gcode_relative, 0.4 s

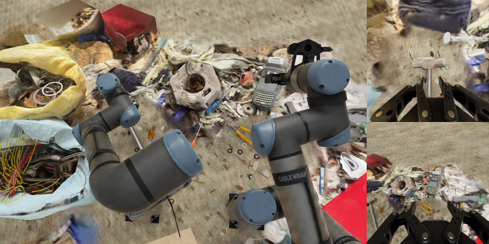R 374 -266 420, 48 0 -88, -1 -100 0, 88. L 360 317 75, 1 0 -100, 54 -84 0, 44. Camera -105 10 1211, 37 5 -93, 6 -100 -2

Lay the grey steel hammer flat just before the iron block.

T2 G91 G1 X1.0 Y-0.6 Z-0.1 A0.0 B0.0 C0.0 S43.8
